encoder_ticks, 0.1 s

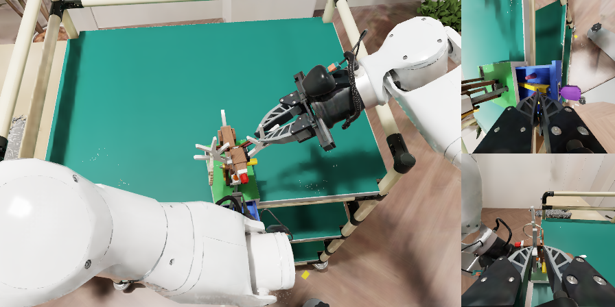R joints -14 -54 17 -51 46 2 84, 511 -79 240, -12 86 -50, 99 13 -2, 19. L joints -12 -95 49 -95 -103 42 33, 436 -25 31, 53 6 -85, -85 -1 -53, 2. Camera 179 6 746, 51 -5 -86, -9 -100 1
1883,1432,2242,1469,2572,2076,3005,19,1913,971,2602,969,876,2527,2425,2

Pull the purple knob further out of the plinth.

1883,1432,2242,1469,2572,2076,3005,18,1899,924,2629,965,885,2541,2441,0
